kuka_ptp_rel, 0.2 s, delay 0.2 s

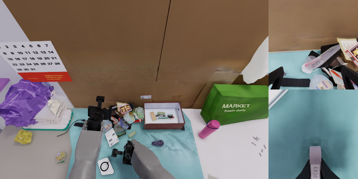R joints -2 0 40 71 60 -39 63, 348 111 20, -8 18 -98, 99 -9 -9, 14. L joints -6 8 -1 -99 -1 41 -1, 594 271 246, 79 8 -61, -2 -99 -15, 89. Torso joints -75. Base. Camera 158 60 968, 63 1 -77, 1 -100 -1

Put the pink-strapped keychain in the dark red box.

R: PTP_REL {A1 0.30, A2 -1.06, A3 0.65, A4 3.46, A5 0.21, A6 -1.53, A7 2.94}
R: GRIP(0.0)
L: GRIP(90.0)
